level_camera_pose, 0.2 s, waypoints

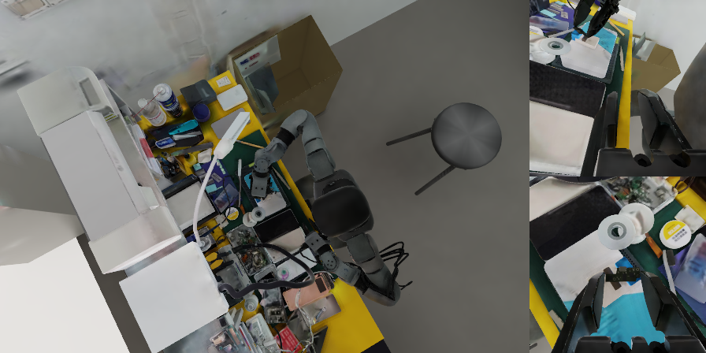R -22 1358 161, -8 77 -64, -99 1 14, 38. L 153 1320 55, -42 40 82, 79 -29 54, 22. Camera 1422, 0 99 17, 100 0 0
R495839290492577436401501514038 L538830264458540582579471554022

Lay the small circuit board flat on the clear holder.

R495840290492577437401502514050 L538830264458540582579471554021
